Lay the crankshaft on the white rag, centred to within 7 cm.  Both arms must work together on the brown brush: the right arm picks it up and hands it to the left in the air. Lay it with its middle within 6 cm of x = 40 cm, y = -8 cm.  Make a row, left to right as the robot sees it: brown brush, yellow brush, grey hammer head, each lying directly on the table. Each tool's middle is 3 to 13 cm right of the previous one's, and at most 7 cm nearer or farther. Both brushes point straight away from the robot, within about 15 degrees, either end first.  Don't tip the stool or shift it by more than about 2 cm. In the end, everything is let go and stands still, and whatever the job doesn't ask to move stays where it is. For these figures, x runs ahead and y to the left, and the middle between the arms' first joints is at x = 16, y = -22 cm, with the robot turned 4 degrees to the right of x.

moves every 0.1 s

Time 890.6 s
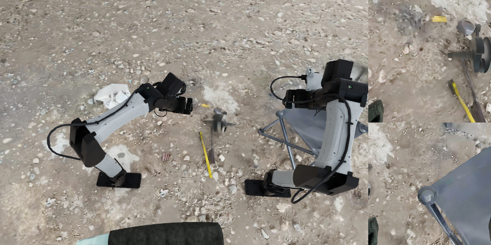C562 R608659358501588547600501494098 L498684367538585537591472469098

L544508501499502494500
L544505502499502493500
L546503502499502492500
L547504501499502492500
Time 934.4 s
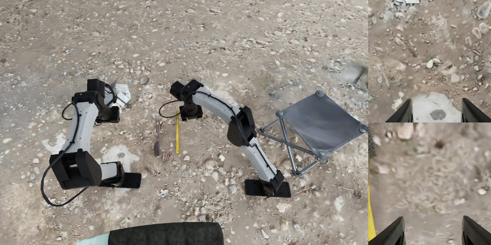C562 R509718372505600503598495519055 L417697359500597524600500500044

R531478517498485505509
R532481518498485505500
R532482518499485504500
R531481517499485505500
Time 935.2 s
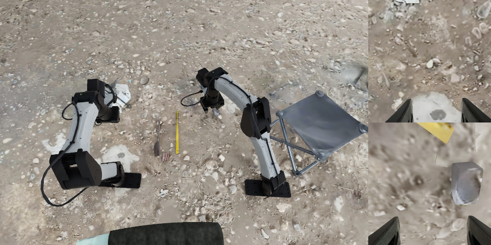C562 R534718384506600497594496534060 L417697359500597524600500500044

R512485508501491505500
R509486506502492505500
R508488505502494505500
R507487505502495505500
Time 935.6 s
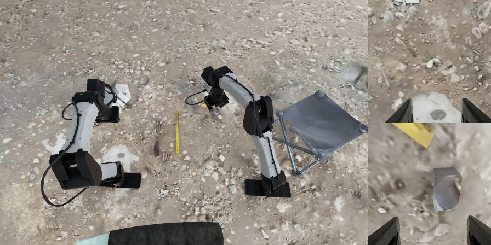C562 R540720388506600496592496539060 L417697359500597524600500500044

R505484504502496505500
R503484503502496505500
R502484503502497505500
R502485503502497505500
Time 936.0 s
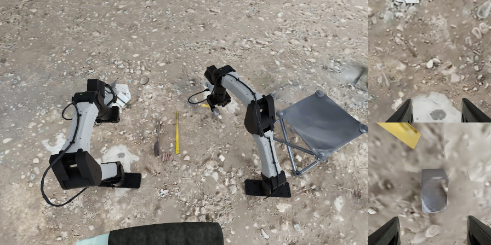C562 R542720389506600496592497540060 L417697359500597524600500500044

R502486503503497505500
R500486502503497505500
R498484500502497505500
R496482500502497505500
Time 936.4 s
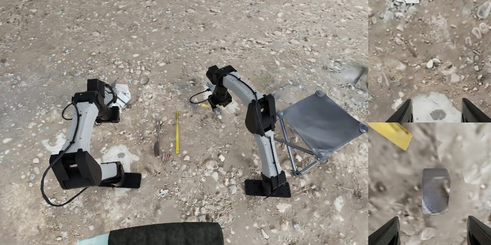C562 R544721390505600496592497540060 L417697359500597524600500500044

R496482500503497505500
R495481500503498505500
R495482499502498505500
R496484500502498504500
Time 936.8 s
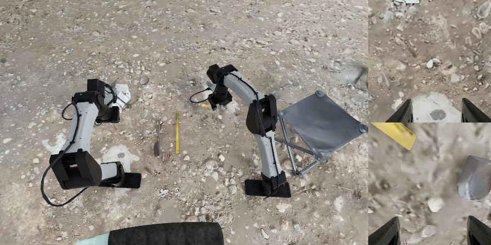C562 R543719390503600497591498541060 L417697359500597524600500500044

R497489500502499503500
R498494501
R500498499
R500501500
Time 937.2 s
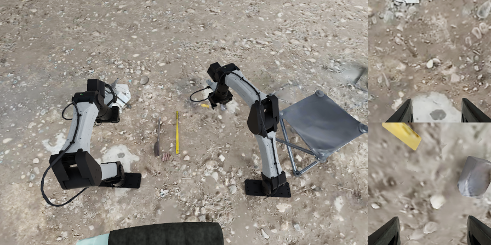C562 R543716390501600499591500542060 L417697359500597524600500500044

hold
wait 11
R510501510503507501500
R520501521507515503500
R530499527509521503500
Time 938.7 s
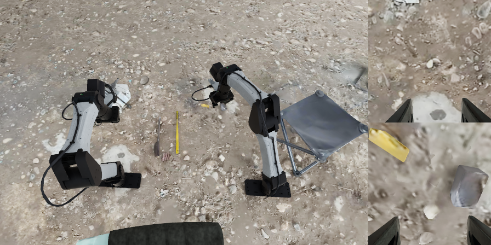C562 R545719393499600502593500538060 L417697359500597524600500500044

R532493529511524503500
R520490518508517502500
R510490507504510500500
R503492501502505500500
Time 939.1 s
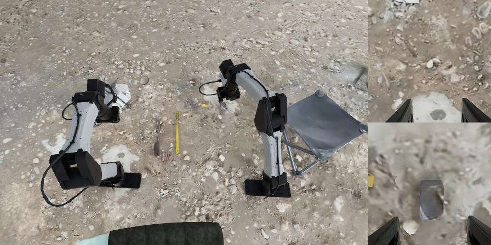C562 R553719400498600510598501519060 L417697359500597524600500500044

R500493501502503500500
R499505500
R499514500
R500520498
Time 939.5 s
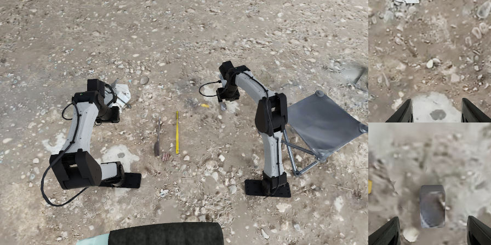C562 R553722401497599511599501517060 L417697359500597524600500500044

R501518498
R501514499
R500513499
R500513499
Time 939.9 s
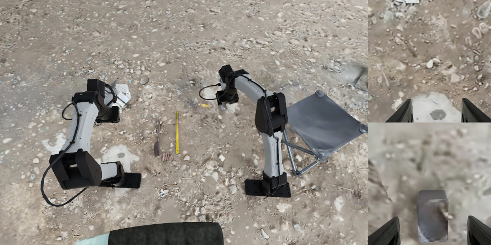C562 R553727400497599512599501517060 L417697359500597524600500500044

R501511499
R501511499
R501510499
R500510499
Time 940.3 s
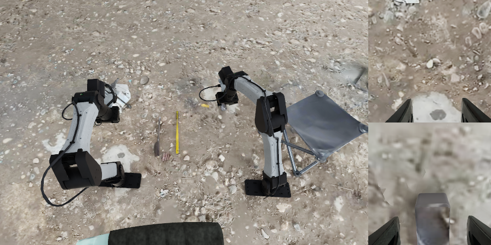C562 R553729400497599512599501517060 L417697359500597524600500500044

R500512499
R501512498
R501511498
R501508499
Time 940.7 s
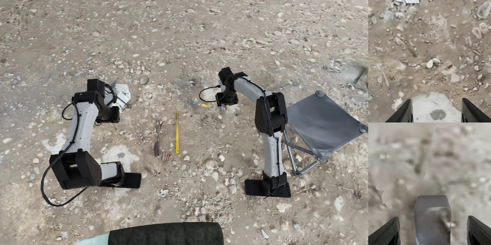C562 R553730400497599512599501517060 L417697359500597524600500500044

R501508499
R500508499
R500508499
R501507499
R501507499499500498460
R501507499499500499460
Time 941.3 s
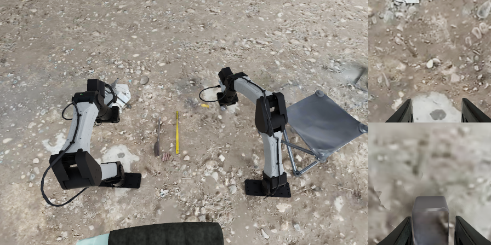C562 R554730401497599513599501516032 L417697359500597524600500500044

R501507499498500499462
R501507498498500499474
R501507499499500499474
R501507499499500499474
R501507499
R501507499
R501507499
R501507499
R501506499
R501506499
R501506499
R501507499
R498485496
